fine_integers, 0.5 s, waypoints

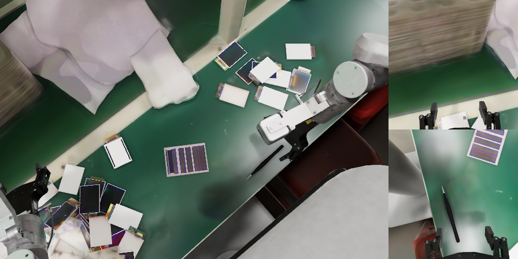R 199 -236 61, 11 41 -90, 98 -21 3, 70. L 463 226 120, 80 -13 -59, -17 -99 -1, 70. Camera 138 54 844, 24 -20 -95, -65 -76 0
19898,-23555,6123,-21992,-17937,-5226,7000,46277,22585,12024,27273,-2429,13960,7000

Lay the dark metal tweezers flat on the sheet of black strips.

18806,-22975,4190,-20981,-21607,-1838,7000,46277,22585,12024,27273,-2429,13960,7000
